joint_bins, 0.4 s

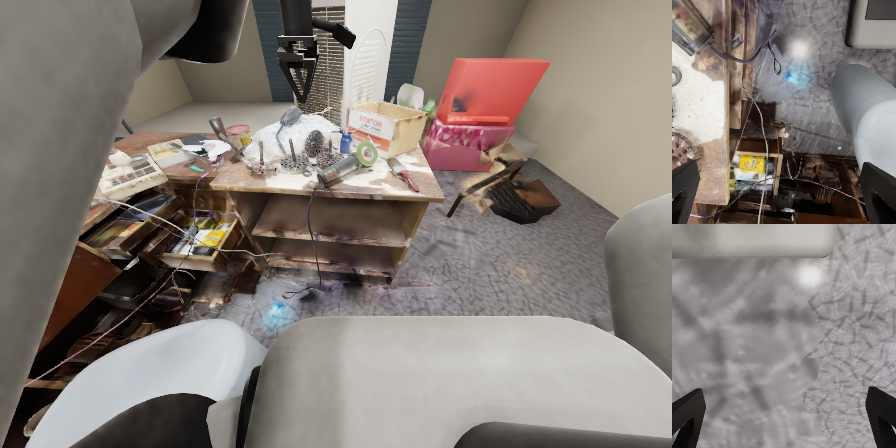R joints -34 73 -108 -115 -4 37 -3, 121 -261 -210, -1 0 -100, 100 0 -1, 89. L joints -115 7 -97 -25 38 8 -99, 578 130 361, 0 0 -100, -100 0 0, 89. Torso joints 552. Base. Camera 64 59 459, 70 0 -72, 0 -100 0

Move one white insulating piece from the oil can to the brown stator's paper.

128 128 128 128 128 128 128 253 128 128 128 128 128 128 128 253 128 144 125 127
